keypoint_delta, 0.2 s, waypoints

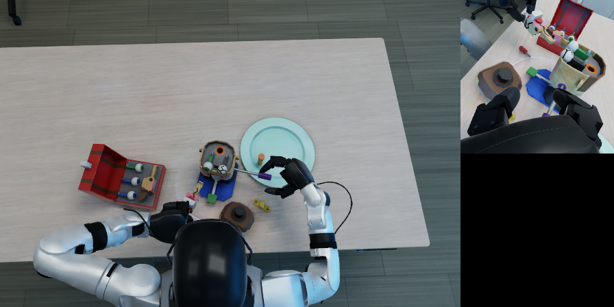R 103 914 255, -86 49 -11, -26 -25 93, 42, tips -11 56 131, -13 106 130, -47 40 57. L -121 926 160, 22 79 58, 91 5 -42, 23, tips 3 68 122, 2 99 128, 45 46 56. Camera 1064, 0 94 34, 100 -1 0

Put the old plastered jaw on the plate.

R460480508535518459504520475t500499500i500501500 L520469516479517479523519463t500500500i500501500
